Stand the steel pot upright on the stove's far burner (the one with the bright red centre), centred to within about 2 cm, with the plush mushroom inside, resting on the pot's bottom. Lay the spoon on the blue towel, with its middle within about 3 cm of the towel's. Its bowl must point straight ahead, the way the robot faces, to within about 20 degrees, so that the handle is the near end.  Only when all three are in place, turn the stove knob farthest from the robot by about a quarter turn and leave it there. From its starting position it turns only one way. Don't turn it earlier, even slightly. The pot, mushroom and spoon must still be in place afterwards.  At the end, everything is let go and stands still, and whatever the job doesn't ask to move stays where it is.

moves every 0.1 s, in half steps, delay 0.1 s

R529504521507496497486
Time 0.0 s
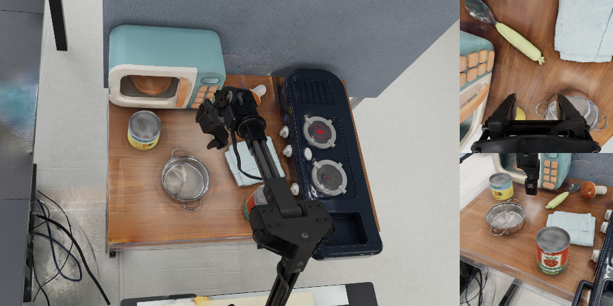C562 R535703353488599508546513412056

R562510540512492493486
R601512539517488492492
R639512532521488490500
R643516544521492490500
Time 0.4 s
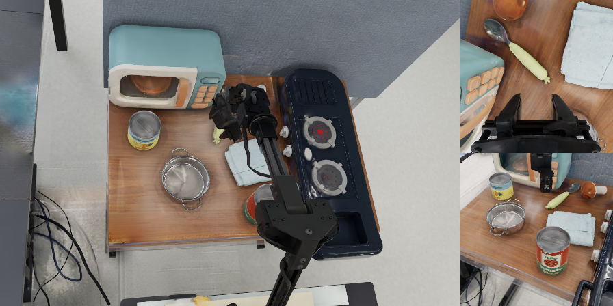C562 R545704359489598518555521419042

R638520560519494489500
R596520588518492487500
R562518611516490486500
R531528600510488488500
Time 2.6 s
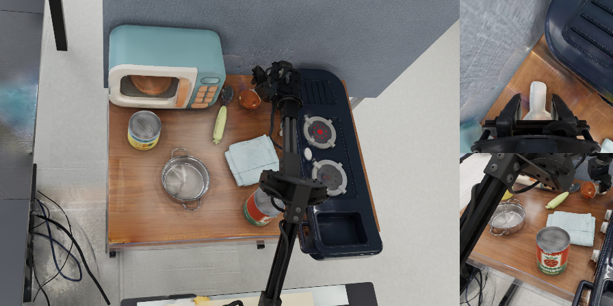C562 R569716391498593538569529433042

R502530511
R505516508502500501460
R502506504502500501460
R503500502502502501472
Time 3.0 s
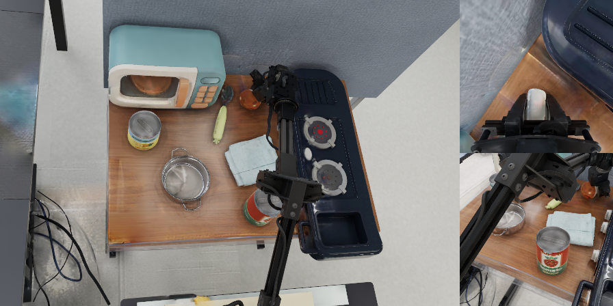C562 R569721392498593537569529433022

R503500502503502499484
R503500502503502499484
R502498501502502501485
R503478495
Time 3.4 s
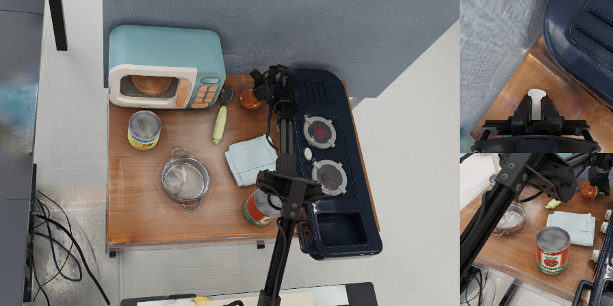C562 R569721393498592538569529434016

R503462488
R503454481
R501448479500500500490
R501466487
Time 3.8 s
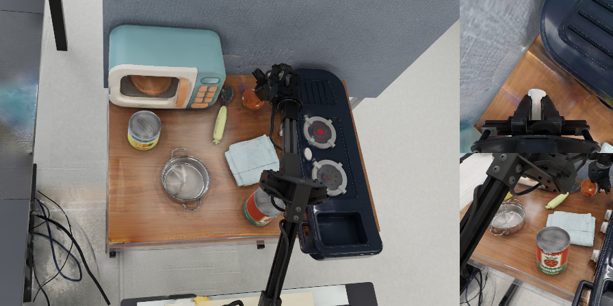C562 R569716390498593538569529433016

R500484496
hold
R502502497
hold
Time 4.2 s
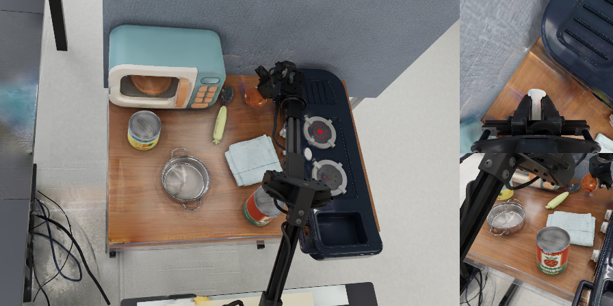C562 R569713389498592539569529433016

hold
R487476487497500498490
R474450474493498493490
R443450440495496490490
R417466414498496489490
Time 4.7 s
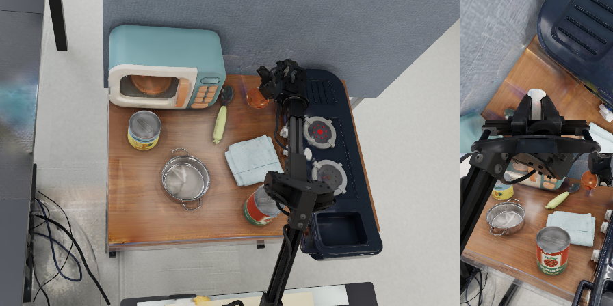C562 R569709384501594535569525432016

R400480396494492487490
R399482395493490488490
R403484393493490488490
R405486392493492488490
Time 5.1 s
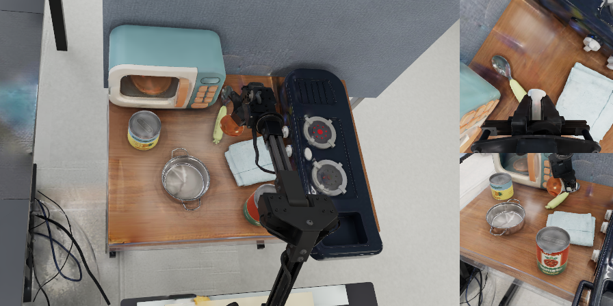C562 R553707363508596527571513431016

R405492389493492488490
R405492389491490487490
R420516411491488492490
R436536437494488494490
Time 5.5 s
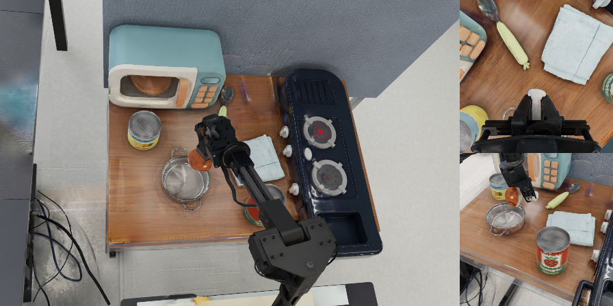C562 R537707342515596522574504432016

R465546466496494495490
R484546488
R495544497
R497542498
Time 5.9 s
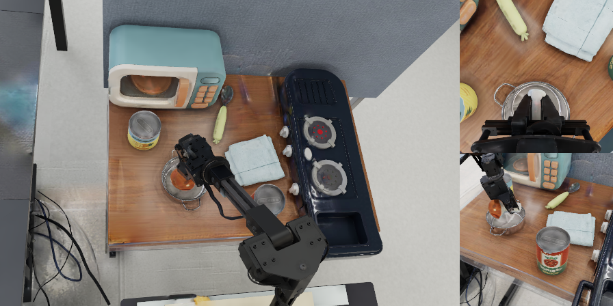C562 R531714336517596520576501435016

R501536498
R507532500500502500490
R504520500500502500516
R500508500500500500516
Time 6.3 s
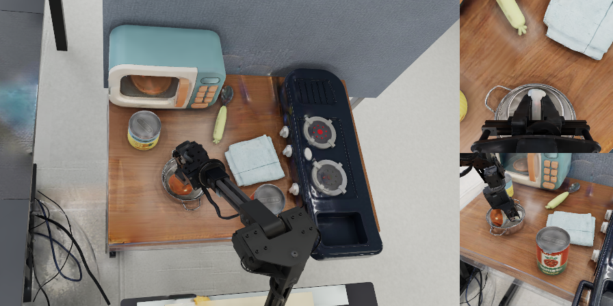C562 R531720336517597520576501435017

R500504500500502500512
hold
hold
hold
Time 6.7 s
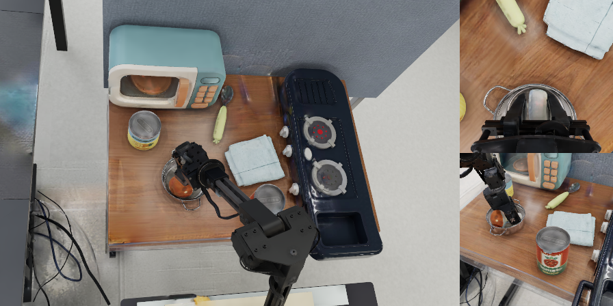C562 R531720336517597520576501435030

hold
hold
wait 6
R499462502
R498424503502500501500
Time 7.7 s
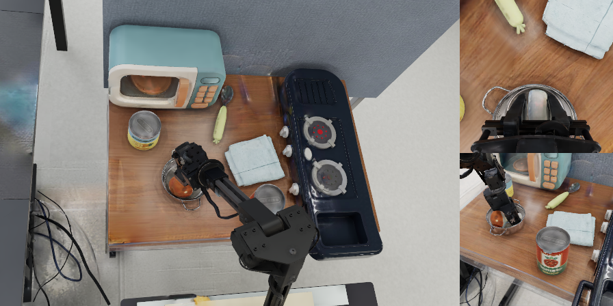C562 R531720335517597520575500434030

R523418475488474519500
R547420449478450538500
R555482459483464534500
R545544479488480526500
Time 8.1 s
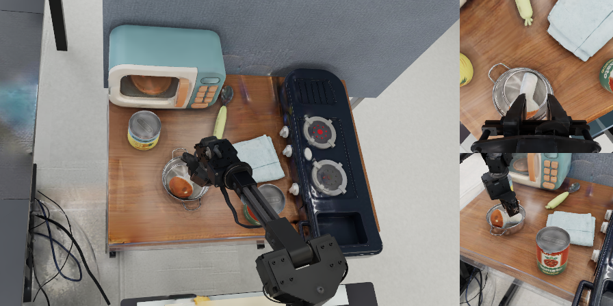C562 R536707330499599512589507455030

R525544487491490513500
R513518494495500504500
R504502500
hold
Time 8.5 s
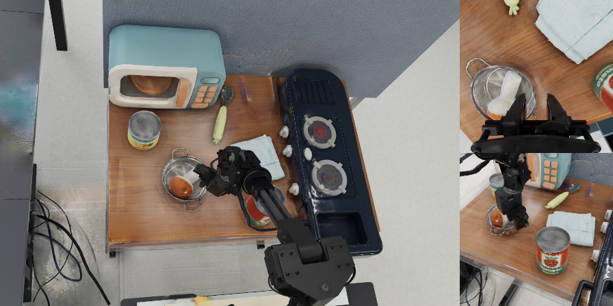C562 R541713327490599506591512461030

hold
R492520502
R483542501500496500500
R484546495
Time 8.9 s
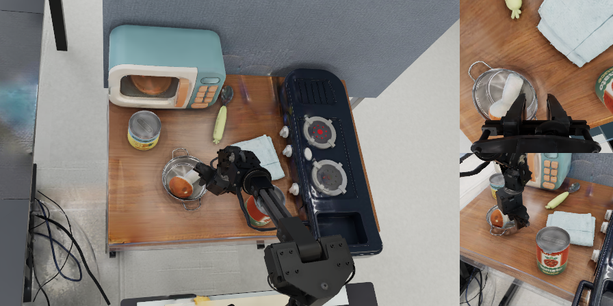C562 R541715328489599509591513461030

R490542494
R493522496497498501469
R496510495498498499469
R495502497498498499483
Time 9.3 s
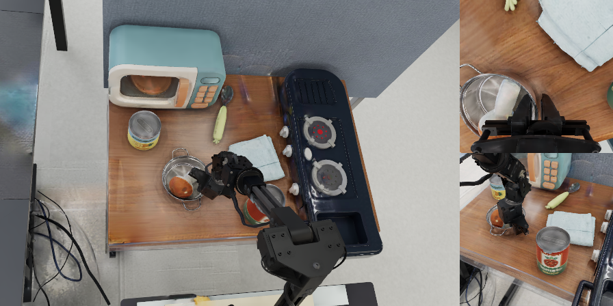C562 R540721328489599507591512461017

R495502497498498499492
R496502495498498499492
R496502495497498501492
R502478501500500500492
R508458505503502499492
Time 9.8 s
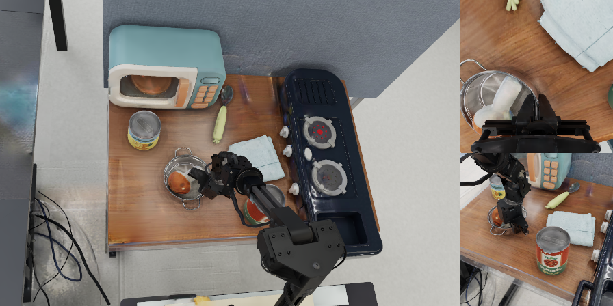C562 R539721328489599507591513462009

R508448505
R510442506
R506460509
R504480509
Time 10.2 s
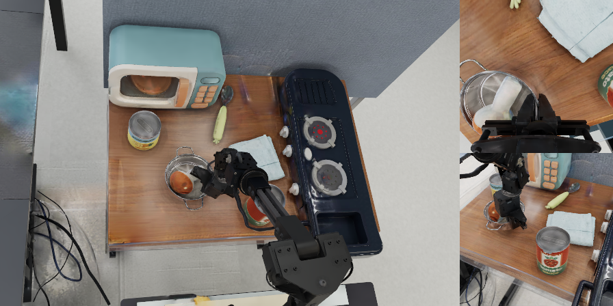C562 R540714327489599505592512462009

R505490508
R506492506
R506492506
R504492505
R504492505
R502496504
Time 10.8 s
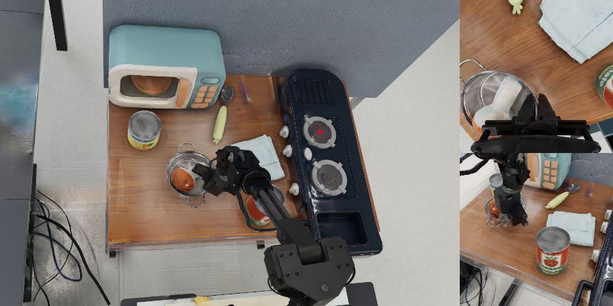C562 R540712327489599507591513462009

R501498503
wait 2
R507472504497528498492
R515444507495556497492
R538456526495568497492
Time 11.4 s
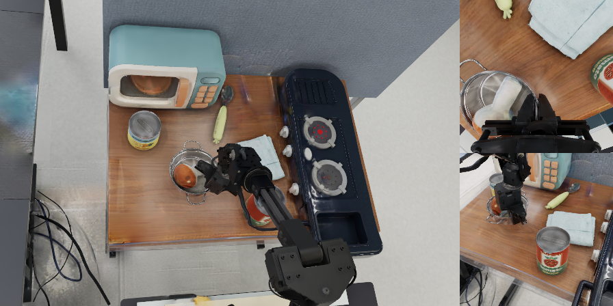C562 R541709328491599505584510447009

R562482540495576497492
R581498545496582495492
R583502544493580496492
R581502545495580497492
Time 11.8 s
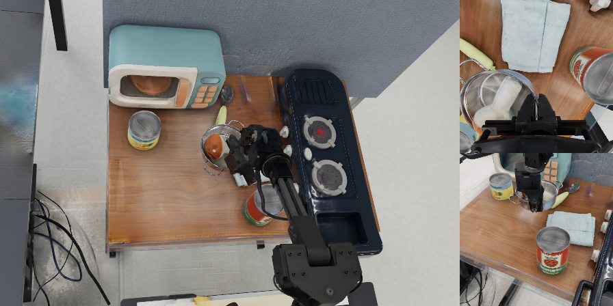C562 R549703335496600508550508414009

R582502546498580496492
R582502543498580496492
R582504543498580496492
R582504543500580496492
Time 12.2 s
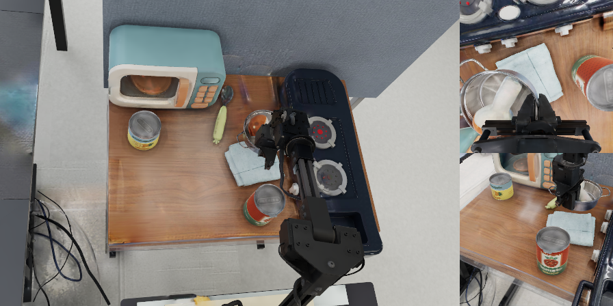C562 R566701348503600506485507401009

R582504543502580497492
R581504545504580498492
R582506543502578497492
R577510540502570497492
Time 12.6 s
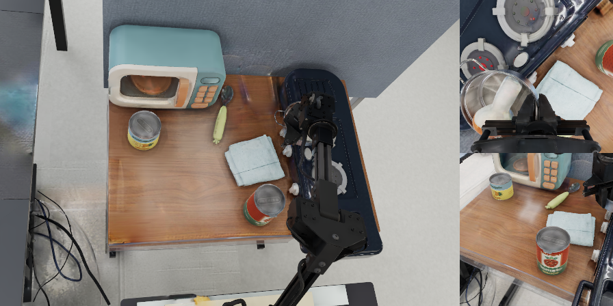C562 R581700359508600506432510427009

R572516536504562498492
R540528519501534498492
R515540502498508499492
R501534498
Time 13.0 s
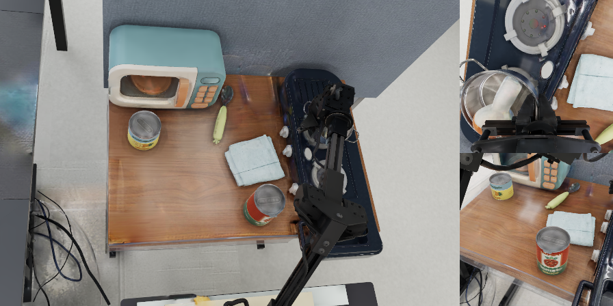C562 R593703365511599504411511456009

R498528499
R496526500
R496524500
R496516500500498500518
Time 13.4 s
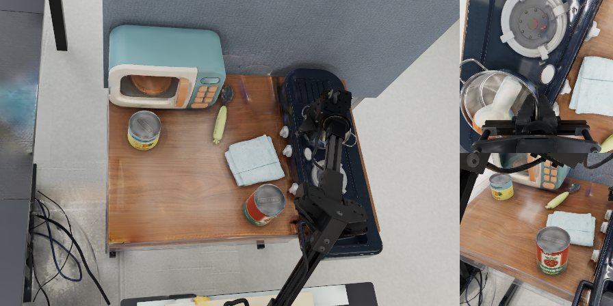C562 R594706365511599504411512456009

R497512501500498500518
R498510499498498499513
R497510498
R498508499
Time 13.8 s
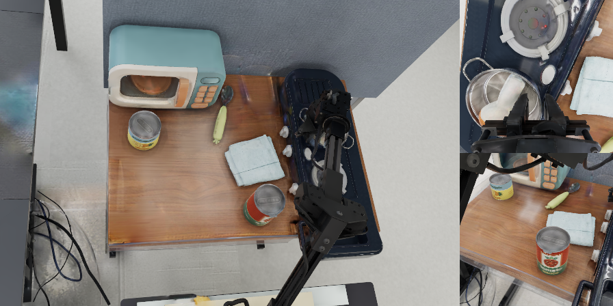C562 R594706365512599504411512456025

R496508500
R497506501
R498506499
R498504499
R497504501
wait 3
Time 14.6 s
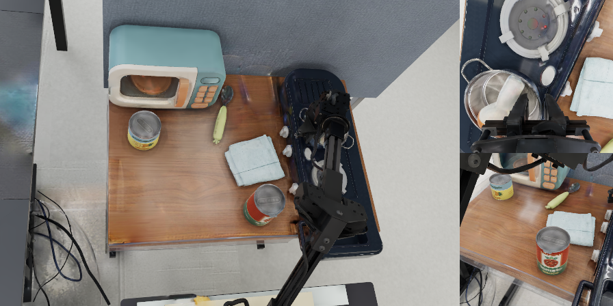C562 R594707365512599504411512456025

hold
R492460502
R484418506503498499500
R442412513504514505517
R403418521506532509517
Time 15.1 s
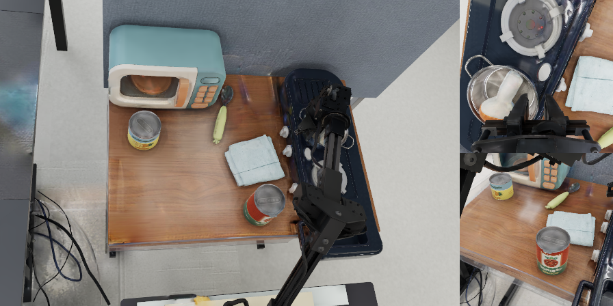C562 R591701365511599502410511458029

R369458523504534509509
R352490524501532510500
R347500523499530509500
R347500523499530509500
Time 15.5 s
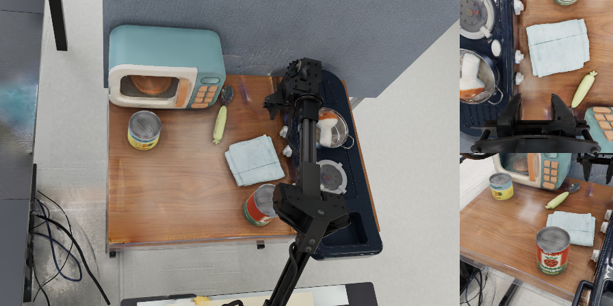C562 R569693369507600502401507486041

R376550516496532510500
R404594510497532508500
R455604504496528507500
R495600497492524505500
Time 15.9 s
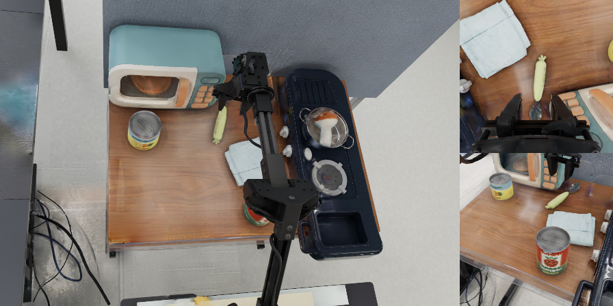C562 R547703373501600501400501510041

R509556496496516502500
R508518498498506503500
R506500502
R503496502
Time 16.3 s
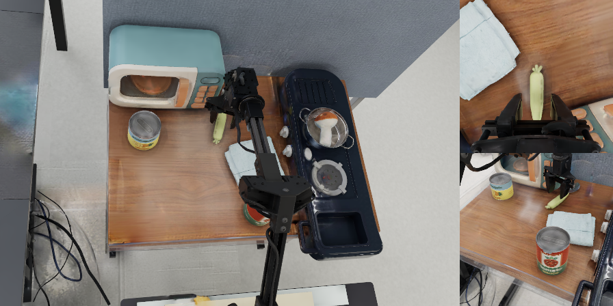C562 R547714372500600497401500517041

R503496502
R502496501
hold
hold
hold
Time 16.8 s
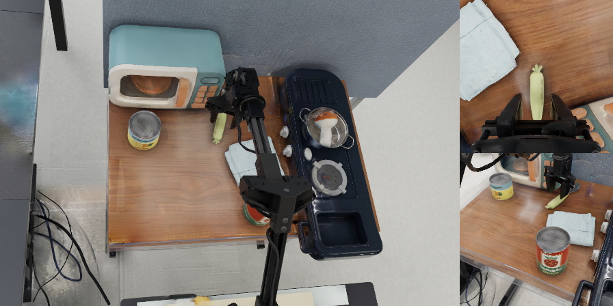C562 R548714372499600497402500518041

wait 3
R494522501501496498500
R487544499500490500500
R487544499500492500500
R492544495496494500500
R496526495498496499460
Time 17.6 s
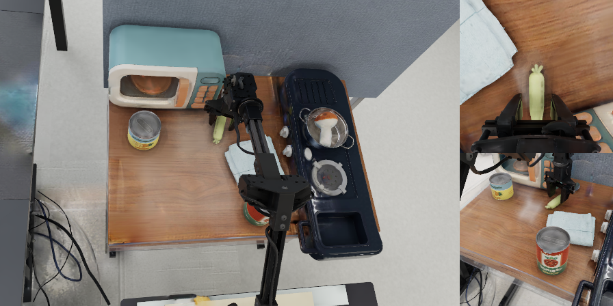C562 R547719373499600499401499517041

R492510497500496500460
R492504497500496500473
R494502498500496500481
R494502498500496500481
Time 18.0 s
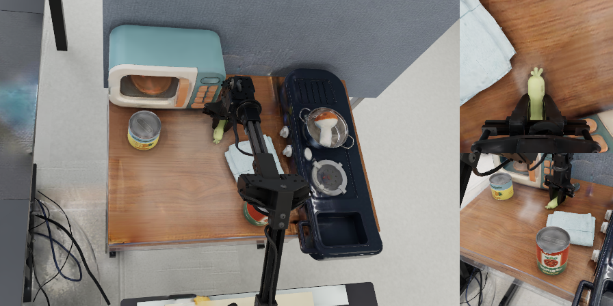C562 R547721373499600499401499517020

R494502498500496500481
R494480501
R495458504503498499490
R497448505
R502448504502498497490
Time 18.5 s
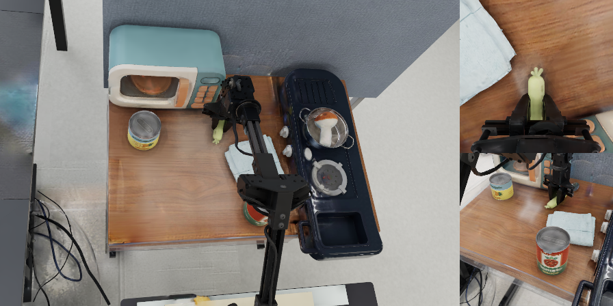C562 R547720372499600498401500516020

R504464505
R500482504
R503492502
R503492502
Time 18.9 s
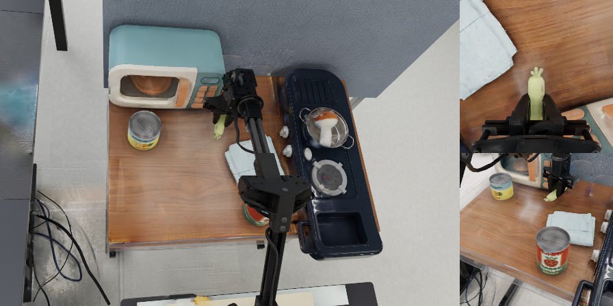C562 R546715373499600499401499515020

R503492502
R503492502
R501492503
R502496501
hold
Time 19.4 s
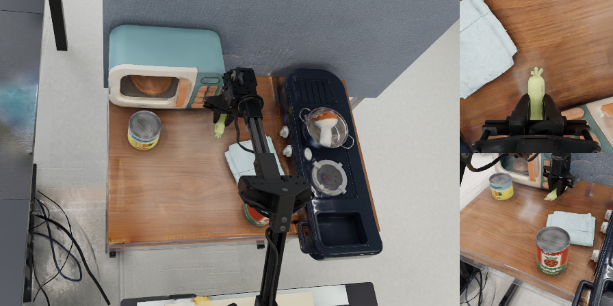C562 R546714373499600499401499515020

hold
hold
R519502481500496500490
R540504464500492500490
R555498440502484501490
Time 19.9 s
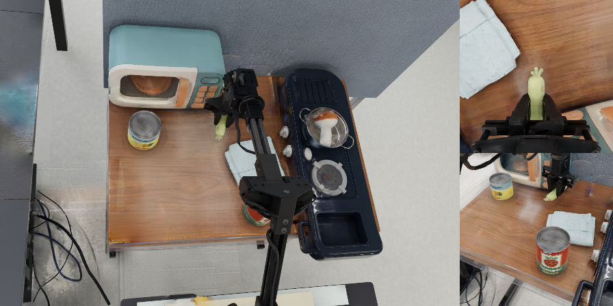C562 R547714370500600498401500511020

R570494428502482501490
R575488420501484503490
R572488420501482503490
R562494433502486501490
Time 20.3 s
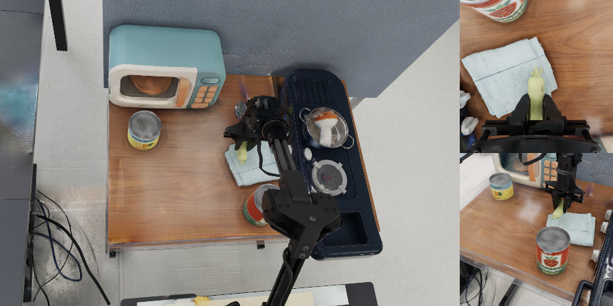C562 R559713356500600498400500494020

R552500445502492501490
R529512469
R513526487497502501490
R505528496
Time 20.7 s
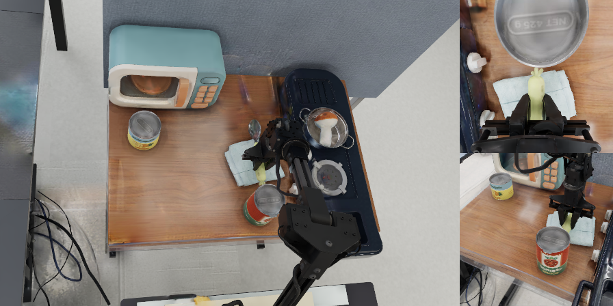C562 R567713348500600499401500487020

R502528497
R500524496
R502522494
R500516496499500502517
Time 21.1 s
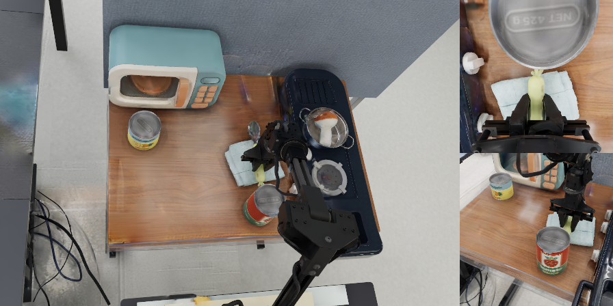C562 R567716348500600499401500488020

R500510496499502502517
R503510495499502502513
R500510496
R500508496
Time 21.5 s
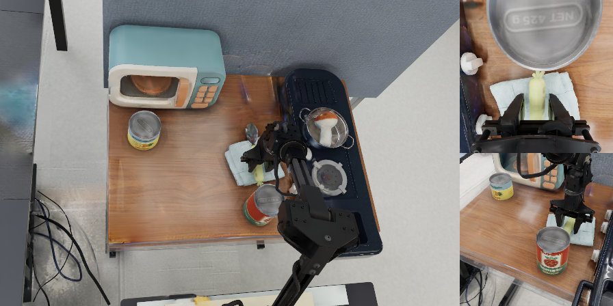C562 R567717348500600499401500487035

R500508496
R502506497
R501506498
hold
